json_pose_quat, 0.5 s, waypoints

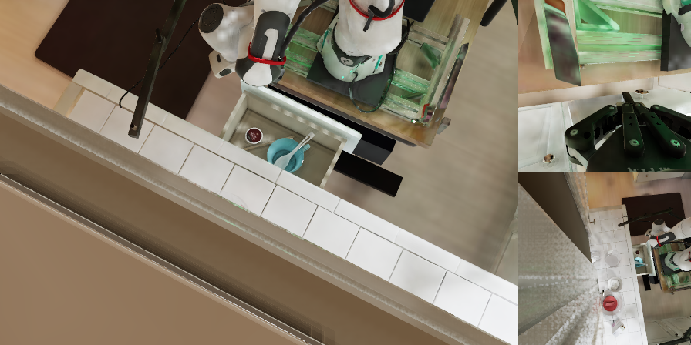R 131 -160 -74, -11 41 -91, 7 91 41, 0. Camera 707 41 1516, -20 -9 -98, -39 92 0
{"arm": {"position": [0.131, -0.160, -0.074], "rotation": [0.059, -0.023, -0.976, -0.209], "gripper": 0.000}}

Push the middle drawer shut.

{"arm": {"position": [0.163, -0.164, -0.075], "rotation": [0.026, -0.028, -0.977, -0.208]}}
